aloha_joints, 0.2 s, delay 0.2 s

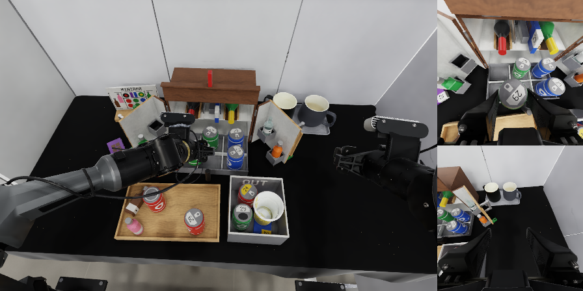R joints -6 57 -52 -2 45 2, 282 -341 235, 72 -7 -69, -12 -99 -2, 70. L joints -51 100 -75 38 42 -68, 365 32 131, 61 -12 -78, -9 -99 8, 50. Camera 21 -49 638, 57 1 -82, 2 -100 0
[-0.883, 1.753, -1.312, 0.665, 0.732, -1.194, 0.51, -0.102, 0.986, -0.900, -0.028, 0.777, 0.038, 0.71]

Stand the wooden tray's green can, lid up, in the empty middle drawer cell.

[-0.933, 1.836, -1.366, 0.815, 0.695, -1.245, 0.46, -0.104, 0.986, -0.904, -0.020, 0.780, 0.032, 0.71]
